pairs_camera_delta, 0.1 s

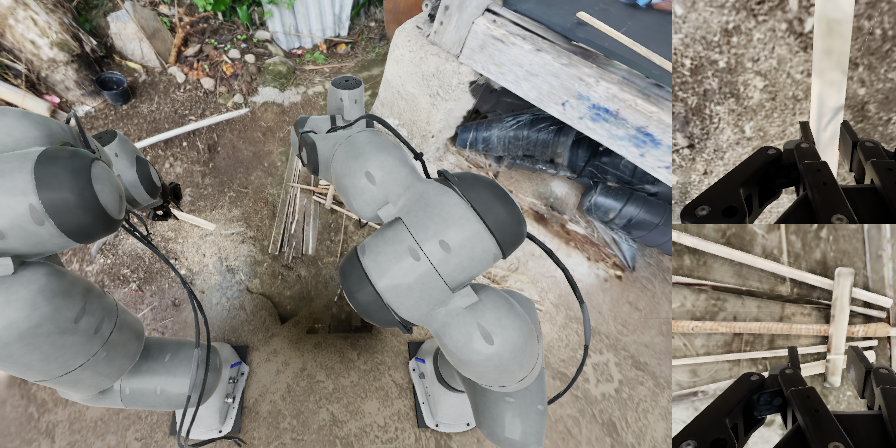R 19 -148 941, -2 46 89, -98 -19 8, 39. L -508 -33 945, 0 44 90, 33 -85 42, 23. Camera 903, 2 -44 -90

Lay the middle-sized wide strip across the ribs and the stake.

R: position x=+51 y=+2 z=-53 rotation rx=+0.0 ry=-0.8 rz=-3.5 grip=+8 | L: position x=+48 y=-24 z=-38 rotation rx=-0.4 ry=-3.7 rz=-7.6 grip=-23
